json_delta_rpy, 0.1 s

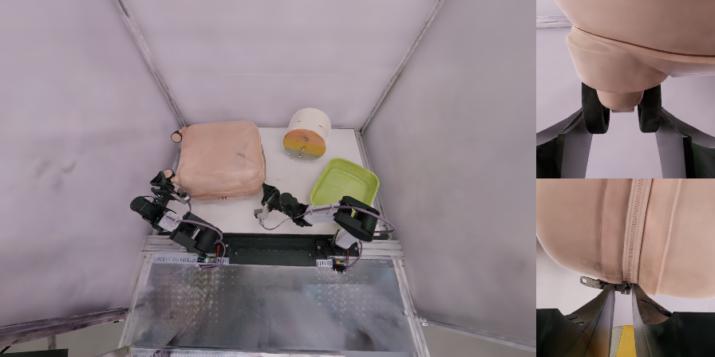R 254 46 126, 57 78 -27, 15 22 96, 12. L 257 491 205, 98 -17 -7, -7 1 -100, 48. Camera -165 19 969, 49 1 -87, 2 -100 0

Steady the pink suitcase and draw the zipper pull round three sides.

{"right": {"position": {"x": 12.8, "y": -0.5, "z": 1.2}, "rotation": {"roll": -0.8, "pitch": 0.3, "yaw": 3.3}, "grip": 0.00}, "left": {"rotation": {"roll": -0.2, "pitch": 0.0, "yaw": -0.1}, "grip": 0.10}}
